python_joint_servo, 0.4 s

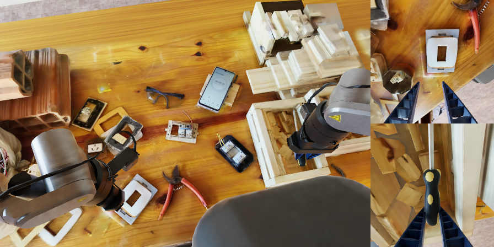R joints -87 -95 100 -120 85 -66 147, 242 -331 79, -15 -1 -99, -23 -97 5, 21. L joints -78 82 -75 -135 -92 -75 -113, 251 220 115, 0 0 -100, -76 -65 0, 39. Camera 139 44 783, 37 -8 -92, -22 -98 0
right.servo_j([-1.516, -1.652, 1.742, -2.101, 1.490, -1.158, 2.574])
right.gripper.move(0.021)
left.servo_j([-1.359, 1.429, -1.307, -2.355, -1.609, -1.314, -1.969])
left.gripper.move(0.039)

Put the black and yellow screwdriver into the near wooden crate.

right.servo_j([-1.495, -1.629, 1.755, -2.086, 1.510, -1.131, 2.579])
right.gripper.move(0.000)
left.gripper.move(0.040)
